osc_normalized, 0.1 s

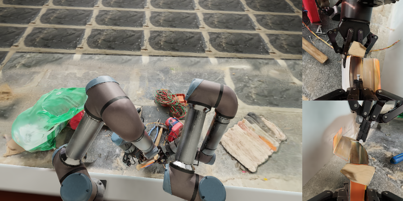R 243 -52 91, -29 71 -64, 93 37 0, 27. L 227 13 164, -14 -48 -87, -92 -27 30, 2. Camera -93 -15 1308, 57 -1 -82, 1 -100 2

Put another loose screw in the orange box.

[0.000, 0.000, 0.000, 0.000, 0.000, 0.000, 1.00, 0.000, 0.000, 0.000, 0.000, 0.000, 0.000, 0.67]
